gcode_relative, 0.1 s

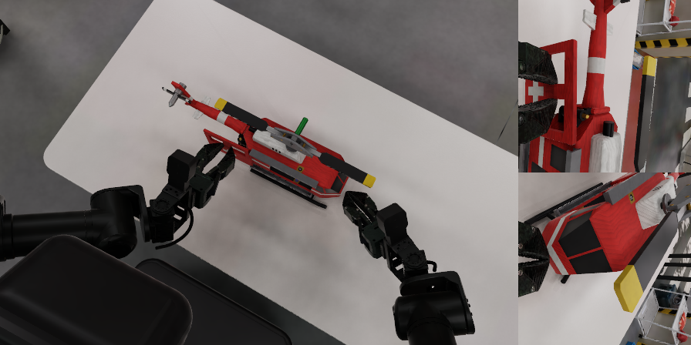R 486 -178 61, 45 68 -57, 84 -55 0, 0. L 436 117 88, 87 -2 -49, 3 -99 10, 18. Camera 168 -121 1179, 23 13 -97, 49 -87 0

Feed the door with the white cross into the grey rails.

T1 G91 G1 X0.0 Y0.0 Z0.0 A0.0 B0.0 C0.0 S0.6
T2 G91 G1 X0.1 Y-1.2 Z0.1 A0.6 B-0.2 C0.0 S0.0
